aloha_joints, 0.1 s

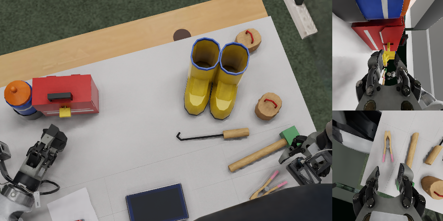R joints -20 -15 -15 -96 -92 -49 -23, 239 -282 55, -20 54 -82, 93 36 0, 52. L joints 69 -57 -48 -52 -47 -43 -35, 470 229 87, 75 -66 -2, 0 -2 100, 27. Camera 193 38 1048, 26 -7 -96, -28 -96 0
[1.202, -0.988, -0.838, -0.900, -0.819, -0.748, -0.604, 0.22, -0.347, -0.261, -0.269, -1.684, -1.611, -0.851, -0.403, 0.43]

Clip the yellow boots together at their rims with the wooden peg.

[1.202, -0.988, -0.838, -0.900, -0.819, -0.747, -0.604, 0.22, -0.369, -0.256, -0.275, -1.679, -1.588, -0.820, -0.384, 0.43]
